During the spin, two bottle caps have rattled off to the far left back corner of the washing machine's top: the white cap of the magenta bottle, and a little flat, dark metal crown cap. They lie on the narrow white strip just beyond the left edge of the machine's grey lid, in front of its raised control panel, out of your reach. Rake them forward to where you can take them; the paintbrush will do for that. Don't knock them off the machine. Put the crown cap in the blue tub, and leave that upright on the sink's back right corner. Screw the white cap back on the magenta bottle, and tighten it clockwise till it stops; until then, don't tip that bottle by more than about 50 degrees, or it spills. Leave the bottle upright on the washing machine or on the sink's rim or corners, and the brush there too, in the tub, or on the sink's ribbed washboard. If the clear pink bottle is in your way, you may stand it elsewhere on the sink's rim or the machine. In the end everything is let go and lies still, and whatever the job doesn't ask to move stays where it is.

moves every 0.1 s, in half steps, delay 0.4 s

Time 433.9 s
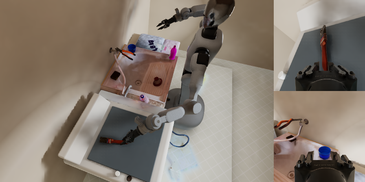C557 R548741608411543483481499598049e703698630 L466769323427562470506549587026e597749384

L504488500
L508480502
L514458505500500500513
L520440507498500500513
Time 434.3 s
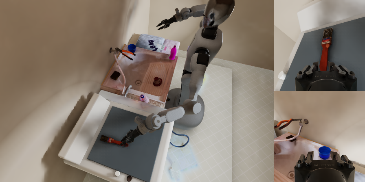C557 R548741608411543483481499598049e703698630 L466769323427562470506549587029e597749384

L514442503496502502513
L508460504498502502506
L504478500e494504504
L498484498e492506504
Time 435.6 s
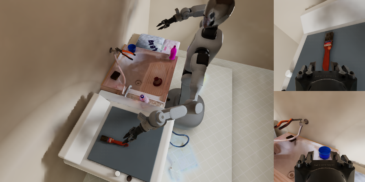C557 R548741608411543483481499598049e703698630 L470760325428563471506548588044e598748383

hold
Le500502500
L494498500500500502500e502500500
L488496501500500504500e502496498
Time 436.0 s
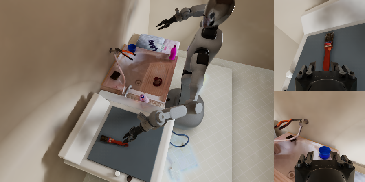C557 R548741608411543483481499598049e703698630 L470759325427562471506548587044e598747383

L484498501502500506500e502492496
L480500499502500506500e502488494
L478500495504498506500e500484492
L476496493504496508500e499482490
L473498489505496510500e501482490
L473500487507494510500e499478490
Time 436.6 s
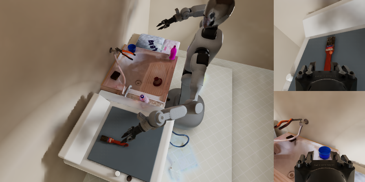C557 R548741608411543483481499598049e703698630 L466757325424559472503547588044e598746382

L475498481509490510500e497476490
L477498477509488512500e497476490
L478500469511486511500e497474490
L484506463511484509500e495472490
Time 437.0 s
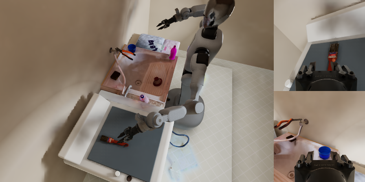C557 R548741608411543483481499598049e703698630 L461755324421554472498544590044e598743381

L488504457511482509500e495470490
L495510450513478509500e495470490
L501510444512474507500e493470490
L509514439512472505500e492472492
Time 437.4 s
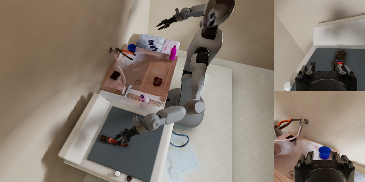C557 R548741608411543483481499598049e703698630 L455752319418548468485535592044e597737378

L515516435512472505500e492472492
L524522433514470505500e492472494
L532526430514466503500e492472494
L538526432512466501500e490472495
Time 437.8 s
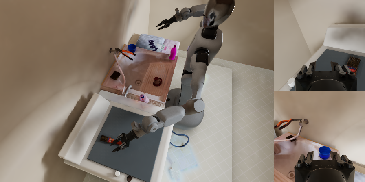C557 R548741608411543483481499598049e703698630 L453752307421545458464522591044e595730376

L543526436512466499500e490472497
L549530437512466497500e488474497
L551528443512468497500e490476499
L555530449512470497500e492478498
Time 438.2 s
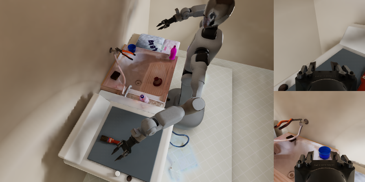C557 R548741608411543483481499598049e703698630 L459755293431547445442510581044e593725375

L556528455510470497500e492480498
L554526461510472495500e490482501
L550522469508476496500e490484501
L547518473508478496500e492486500
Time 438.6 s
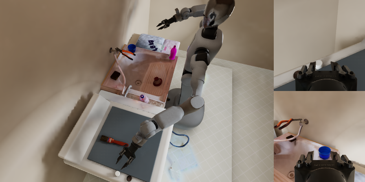C557 R548741608411543483481499598049e703698630 L467760282444552436426504568044e591720375

L539518480506482496500e492488500
L529512486504486498500e494490500
L525510489504490498500e496494500
L516506493502494498500e496496500
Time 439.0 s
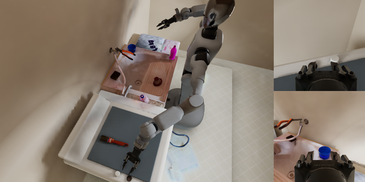C557 R548741608411543483481499598049e703698630 L479765274460559430414501550044e589716375

L506502498e498498500
hold
hold
hold
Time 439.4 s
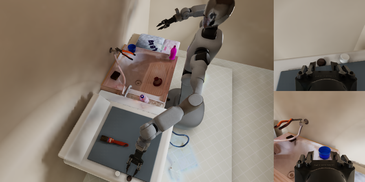C557 R548741608411543483481499598049e703698630 L484767272466561429410500543044e588714375

hold
L500506494
L497508490
L501504490
L503506490
L499510488
L499504490
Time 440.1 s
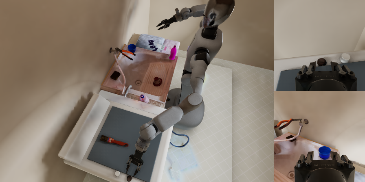C557 R548741608411543483481499598049e703698630 L483768272466561429410500543044e587713375

L503504486
L499508488
L503502486
L505504486
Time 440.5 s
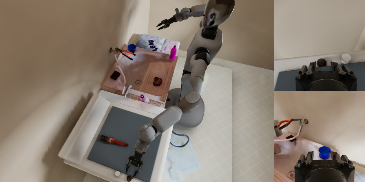C557 R548741608411543483481499598049e703698630 L483769270466561429410500543044e584710376

L501506486
L503502488
L505502490
L504510496
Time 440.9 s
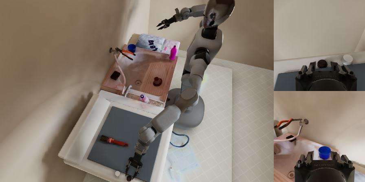C557 R548741608411543483481499598049e703698630 L482771268466562429410499543044e580704377

L502508498
L500508500
L500510500
L502514500
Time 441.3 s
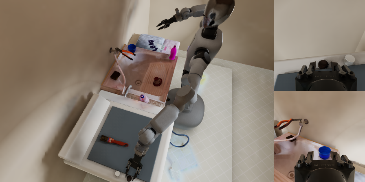C557 R548741608411543483481499598049e703698630 L482772267466561429410500543044e576702379

L500500500
L500500500500500500500
hold
hold
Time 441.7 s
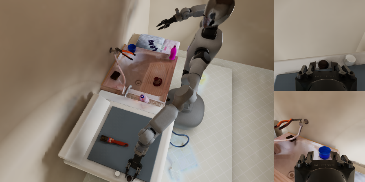C557 R548741608411543483481499598049e703698630 L482772266466560428410500543044e575702380

hold
hold
L500502500500500500474
L500502500500500500474
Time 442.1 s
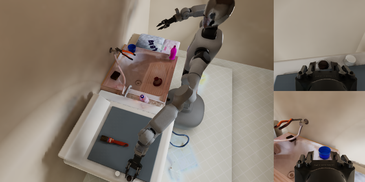C557 R548741608411543483481499598049e703698630 L482772266466560428410501543044e574702380

L500502502500500500481
L498502502502500500490
L498502502502500500490
L500502502500502500490
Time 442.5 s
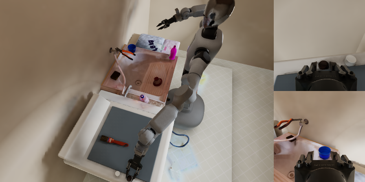C557 R548741608411543483481499598049e703698630 L482772266466560427410501543033e574702380

L502488506
L503474510
L487448553502508506490
L475426593500516508490
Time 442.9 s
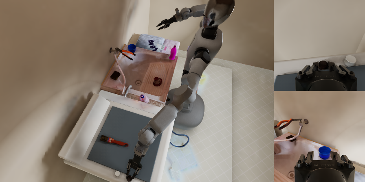C557 R548741608411543483481499598049e703698630 L482772266466560428410501543029e576703379

L463408640497526516490e618640488
L451392671493536522490e616610496
L448398681491540523490e596566501
L448428681491540517490
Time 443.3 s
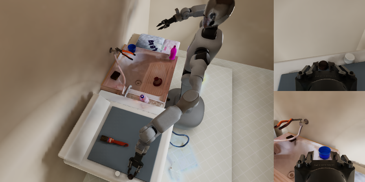C557 R548741608411543483481499598049e703698630 L483770271466561429411504546029e586711376

L455450673493538512490
L461454666493538510490e548496497
L461452666493538512490e542478492
L463454666493536510490
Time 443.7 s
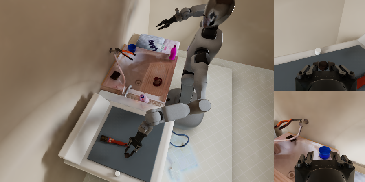C557 R548741608411543483481499598049e703698630 L476755303444554437424496564029e606730374

L465458666495536510490
L463456666495538512490
L467460662495536510490e503462490
L467464662495536510490e495452486
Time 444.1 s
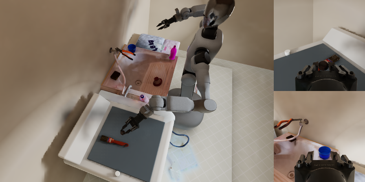C557 R548741608411543483481499598049e703698630 L467745341424546454446494584029e615730374

L471462666493536510490
L477464663492536508490
L483468669494540506490
L489472667494540506490
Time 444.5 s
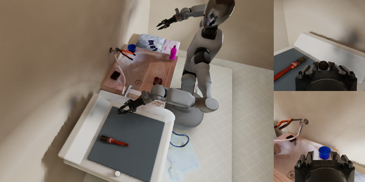C557 R548741608411543483481499598049e703698630 L460737376411538476471493596029e616727373

L501476664494538506490e470470496
L509478668494540504490e468468496
L521482667494542502490
L527484665494540500490
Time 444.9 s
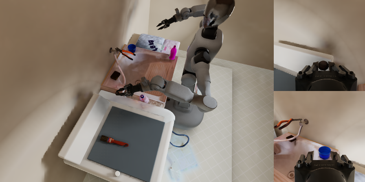C557 R548741608411543483481499598049e703698630 L456729410405532500499496600029e611722372

L537490662494540498490
L545490664496542498490
L555494657496542498490
L560498655494542496490
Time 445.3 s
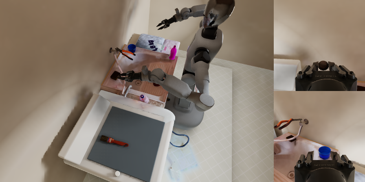C557 R548741608411543483481499598049e703698630 L459726441408531523525500597029e605717372

L566500653494542494490
L568500651496540494490
L566502651494540494490
L566508653494540494490
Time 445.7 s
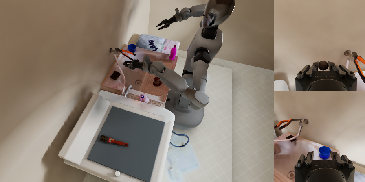C557 R548741608411543483481499598049e703698630 L470725475420534549553502585029e594712373

L556520649494536492490
L548534648492532492490
L532552647490526493490
L520568643487520491490
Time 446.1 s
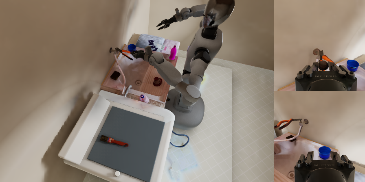C557 R548741608411543483481499598049e703698630 L485726508440539569576502565029e579704379

L499588634485512491490
L485598627486506493490e401458639
L470610618483500491490e414472649
L458616608482496493490
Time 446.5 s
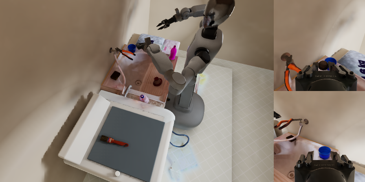C557 R548741608411543483481499598049e703698630 L496734541460547578589501545029e556693395

L452616609484492495490
L454620607484492493490
L457608600486494495490
L455600591486492497490
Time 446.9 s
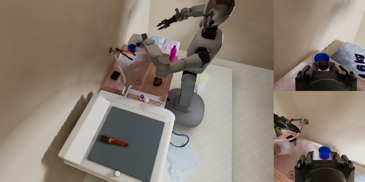C557 R548741608411543483481499598049e703698630 L495754568467558574591500541029e536687424

L461574566490494497490e498520612
L466552546492494498490e505510584
L467522518496494502490
L484504507
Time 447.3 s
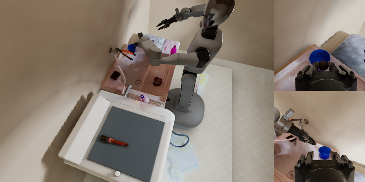C557 R548741608411543483481499598049e703698630 L490778590468568566590500543029e527694454

L490500499
L494500498
L496500500
hold
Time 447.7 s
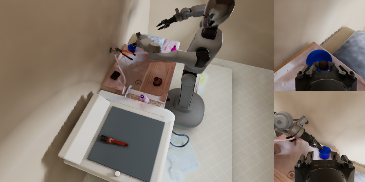C557 R548741608411543483481499598049e703698630 L485787599467572562589501546029e527697469

hold
hold
hold
hold
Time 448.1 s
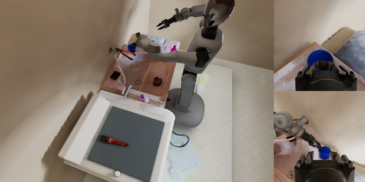C557 R548741608411543483481499598049e703698630 L485787599467571562589501546029e527697469

L496508504
L490518509
L481538521
L470554530
L466560534
L462558532e515538563
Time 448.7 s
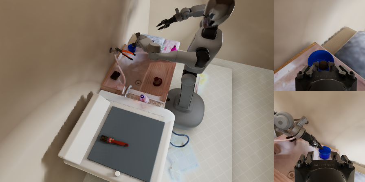C557 R548741608411543483481499598049e703698630 L484788599467571562589501546029e528698470

L471540526e515524549
L479524513
L486508505500500500514
L496502502500500500508
